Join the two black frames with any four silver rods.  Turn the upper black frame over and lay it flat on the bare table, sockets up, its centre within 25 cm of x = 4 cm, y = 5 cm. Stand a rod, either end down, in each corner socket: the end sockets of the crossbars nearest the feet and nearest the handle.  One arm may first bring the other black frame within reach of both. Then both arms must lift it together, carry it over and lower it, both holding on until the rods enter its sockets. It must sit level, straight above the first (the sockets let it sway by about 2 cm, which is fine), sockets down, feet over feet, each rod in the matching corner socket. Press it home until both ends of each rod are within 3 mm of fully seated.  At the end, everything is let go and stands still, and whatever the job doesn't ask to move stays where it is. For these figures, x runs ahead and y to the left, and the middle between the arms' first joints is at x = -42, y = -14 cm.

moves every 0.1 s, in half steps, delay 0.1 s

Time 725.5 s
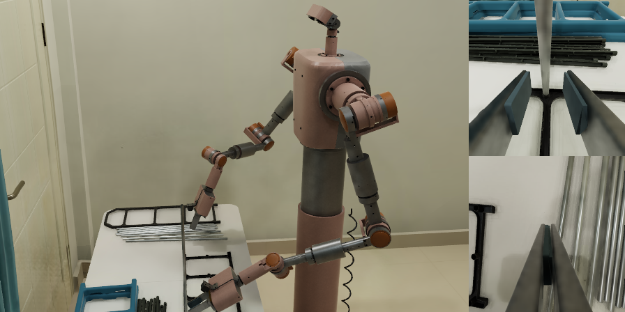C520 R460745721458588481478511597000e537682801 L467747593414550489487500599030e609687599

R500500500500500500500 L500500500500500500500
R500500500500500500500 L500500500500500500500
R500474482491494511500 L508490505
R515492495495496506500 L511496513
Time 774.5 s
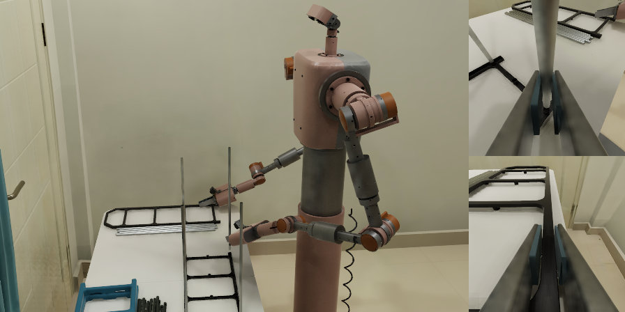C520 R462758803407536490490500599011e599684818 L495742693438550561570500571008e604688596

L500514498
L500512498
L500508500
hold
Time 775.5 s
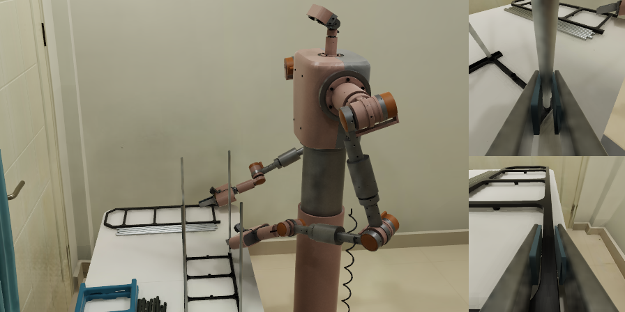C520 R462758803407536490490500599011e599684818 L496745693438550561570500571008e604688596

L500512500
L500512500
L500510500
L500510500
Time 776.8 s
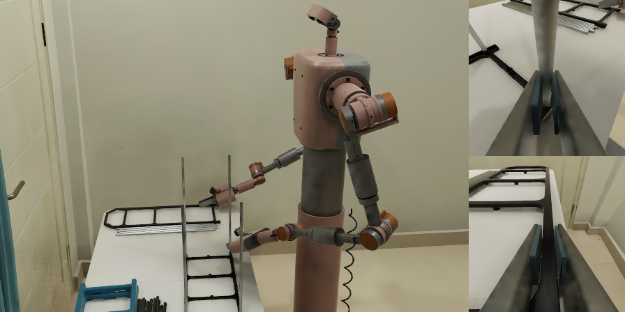C520 R462758803407536491490500599011e599684819 L496750693439550561570500571013e604689598

R511468507500494500490 L511492489500500500512
R521464514500488500490 L520484480
R549476535502472500490 L536474463500498502500
R572488547502458500490 L545468450500496504500
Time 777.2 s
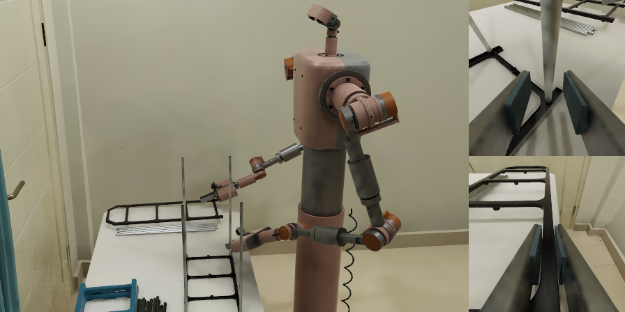C520 R465752805408536484483501599011e601680829 L498747690438549561570500571030e608688596

R583498558504450500490 L548476438503488514500
R581500556502446500490 L543484432506482525500
R575502551502446500490 L543500424509474531500
R570500547504448500490 L538506417511470537500
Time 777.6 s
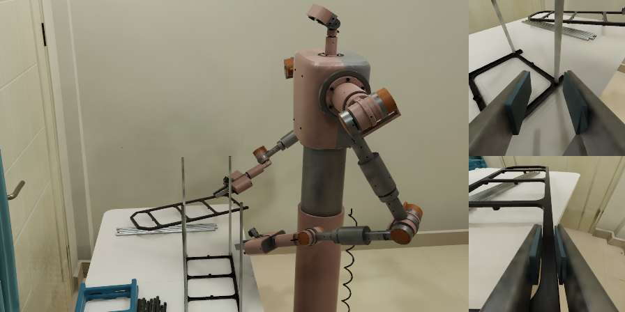C520 R481752814419536453450501587011e599667855 L506741678426538556563508577030e627683599

R565500534502448498490 L537510423509482527500
R562500528500448498490 L531508433506496517500
R555500515500448500490 L523496444501520506500
R550500505502450500490 L520494454498536496500
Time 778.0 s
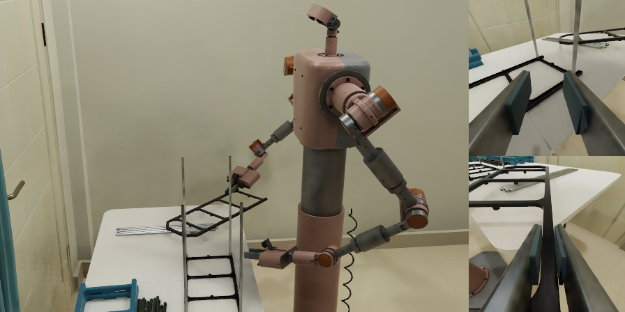C520 R495752820442536427422501562011e589660866 L513742664417521552555512582030e637677605

R542498484502454500490 L518486458493550489500
R537498469500456500490 L518484464493556485500e372464259
R529500451498458500490 L518484464491558485500
R524500438500462500490 L520486462492558483500
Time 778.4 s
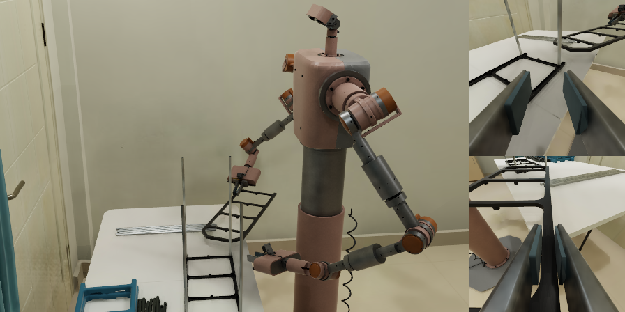C520 R504752817469537412406500533011e578661867 L517740656441528576580507560030e620674566

R518500419500466500490 L515494465491552487500
R515498407500466500490 L511504467493544491500
R508498392498468500490 L506518480496524496500
R503498384498472500490 L501528492498508500500
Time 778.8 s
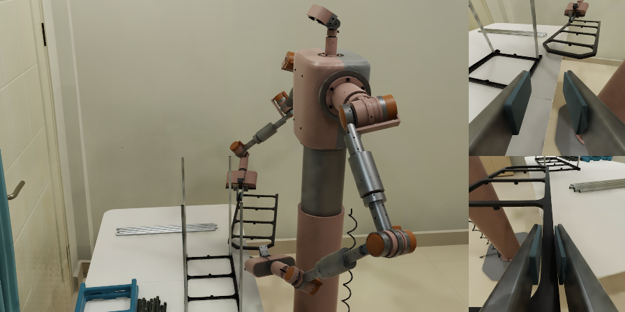C520 R507752801492538408400501509011e569664864 L519739650471535589595500531030e592662542

R496500371500476502490 L500520500
R491500363500478502490 L500506502
R486500354498480500490
R482500350498480500490 Le514506505
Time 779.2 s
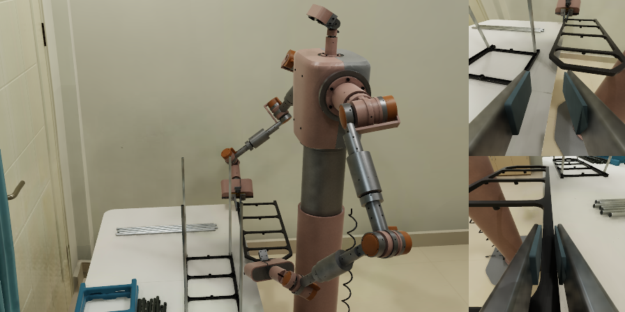C520 R506753775507538408400501493011e560669856 L520742650473536589596500529030e590663542

R483498346498482502490 Le516506506
R481498343498482502490
R483500344498482500490
R483500344500482500490
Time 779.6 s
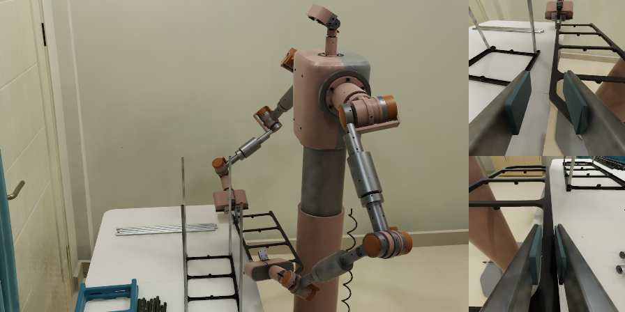C520 R502754744518537409402501481011e548676841 L519742650473536590596501529030e591664543

R488506376500486500490e454522393
R491510407498490500490e471518403
R495512451
R500512484
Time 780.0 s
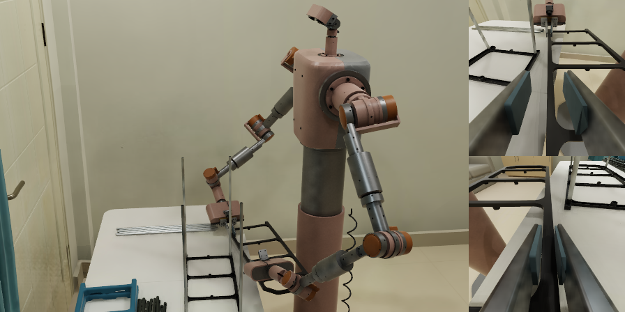C520 R500755721526536411404500472011e538680822 L519742650473536590596501528030e591664543

R500506498
hold
hold
hold
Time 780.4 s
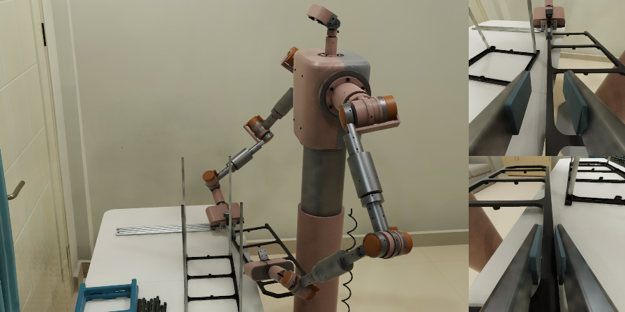C520 R500757721526537411404501472011e538680819 L519742650473536590596501528030e591664544

R500502500500498502490 L500514504
R500506500 L501528510
R500506500 L500550518
R500506498500500502490 L500564526500502498500
R500504500e511506491 L498558520
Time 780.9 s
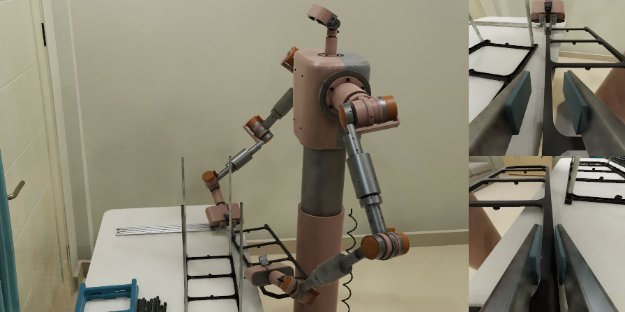C520 R500758721526537411404499472011e537680818 L520749652474536590596500528030e591668548

Re511506493 L497548514
R496498498 L497534506
L498522502
L500510500500500500470
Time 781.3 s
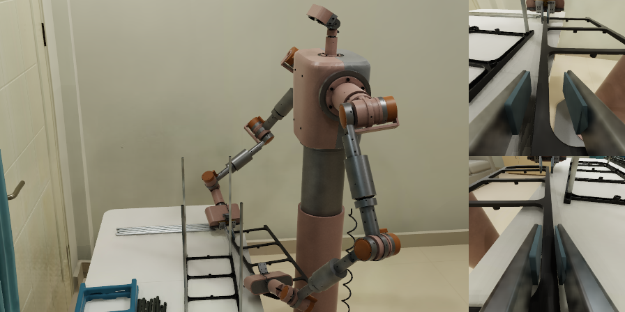C520 R499758721526537411404498471011e538680817 L520758655475536590596499527030e588673555

L500504500498500500470
L498500500500500500488
L500500500500500500490e507504507
L500500500500500500490e509504507
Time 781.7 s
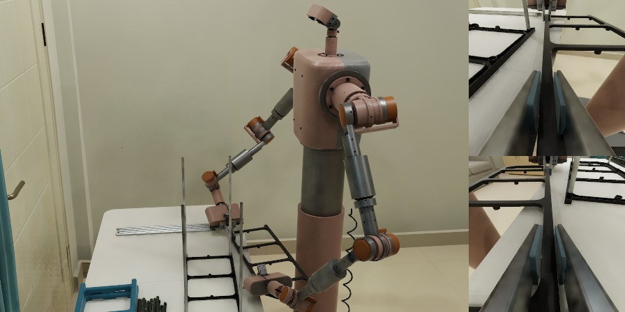C520 R499758721526537411404499471011e538680817 L519759654474536590596499528012e588674556

L500500500500500502490
hold
hold
hold
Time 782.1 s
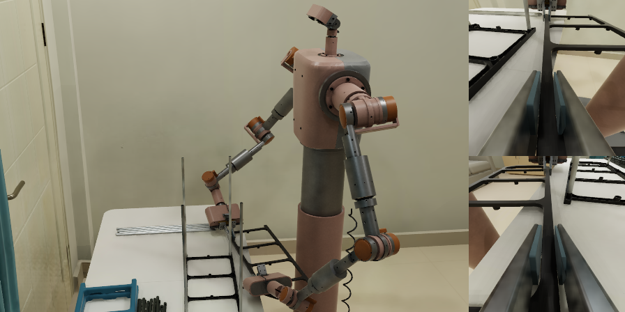C520 R499758721526537411404498471011e538680817 L519759654474536589596500528012e589674556

R502486500 L500486500
R500474500 L500472500
R502444498 L498442500
R502420498500502500490 L496420496500502500490
